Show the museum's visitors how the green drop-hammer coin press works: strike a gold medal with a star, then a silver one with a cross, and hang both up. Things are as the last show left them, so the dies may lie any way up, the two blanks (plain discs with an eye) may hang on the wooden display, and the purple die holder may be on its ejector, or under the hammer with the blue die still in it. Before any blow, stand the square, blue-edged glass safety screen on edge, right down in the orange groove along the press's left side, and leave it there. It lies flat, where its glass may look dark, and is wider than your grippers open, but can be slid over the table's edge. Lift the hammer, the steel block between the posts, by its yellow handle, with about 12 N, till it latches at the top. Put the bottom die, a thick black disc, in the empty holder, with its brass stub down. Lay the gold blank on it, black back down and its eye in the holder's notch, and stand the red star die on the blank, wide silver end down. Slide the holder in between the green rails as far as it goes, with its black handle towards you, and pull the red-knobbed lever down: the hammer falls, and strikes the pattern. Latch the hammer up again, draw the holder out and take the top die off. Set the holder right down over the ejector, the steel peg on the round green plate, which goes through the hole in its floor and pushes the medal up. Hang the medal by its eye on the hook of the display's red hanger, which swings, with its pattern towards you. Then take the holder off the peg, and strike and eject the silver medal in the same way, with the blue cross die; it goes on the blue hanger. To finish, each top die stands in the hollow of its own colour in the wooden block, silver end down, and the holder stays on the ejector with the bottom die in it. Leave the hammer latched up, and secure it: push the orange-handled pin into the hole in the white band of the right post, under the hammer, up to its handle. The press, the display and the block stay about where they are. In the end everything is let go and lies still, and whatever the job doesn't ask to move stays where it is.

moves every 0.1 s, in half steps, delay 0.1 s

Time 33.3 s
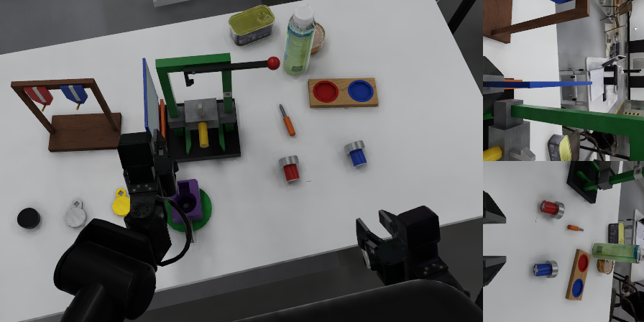C567 R551699308476560576594495533035e624626218 L455697347491539592600500509005e429653218

R501498537496502501500
R501496543498502502500
R501498535498502502500
R501498527498502502500
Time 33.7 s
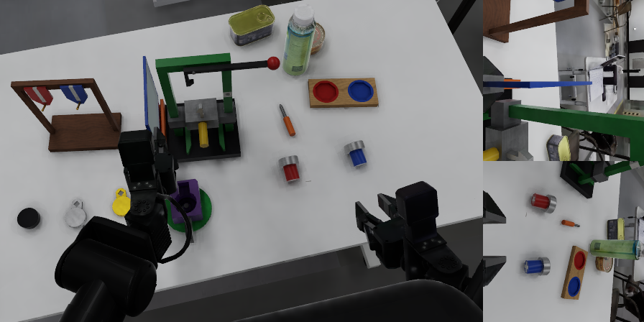C567 R551699314476562575594497533035e623628221 L455697348491539592600500509005e429653219

R501498523 Le488496508
R502498519498502502500 Le486494507
R500500518 L496500501
R500500518498500502500
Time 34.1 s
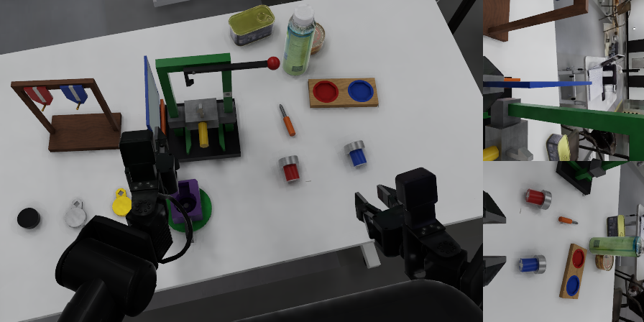C567 R551699318476563574595498532035e623629224 L455697348491539592600500509005e428653220

R501500516
R501498513
R501498506
hold
